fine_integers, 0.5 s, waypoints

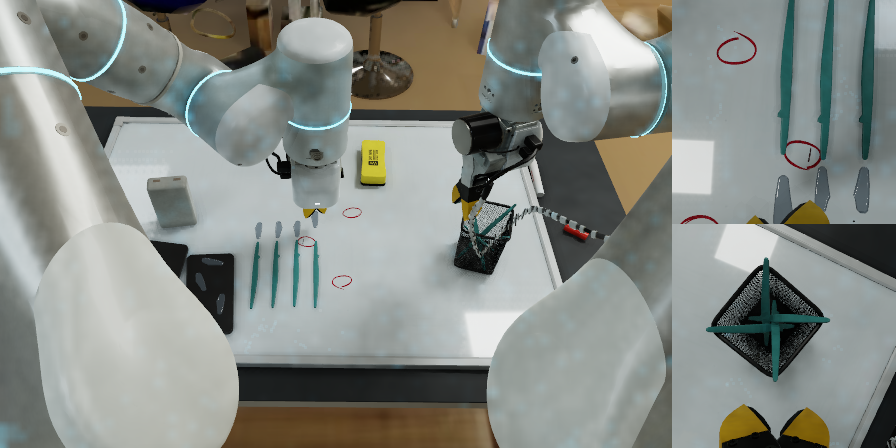R 644 -193 165, 0 0 -100, -93 -35 0, 17. L 743 42 50, 1 0 -100, 2 100 0, 7. Camera 61 34 836, 64 -3 -77, -3 -100 1
64425,-19332,16479,25851,-17841,-77,1653,74301,4226,4955,357,31356,74,730

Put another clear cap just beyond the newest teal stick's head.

64930,-20561,14183,25735,-18052,-53,1648,74105,4055,3081,378,31358,82,0
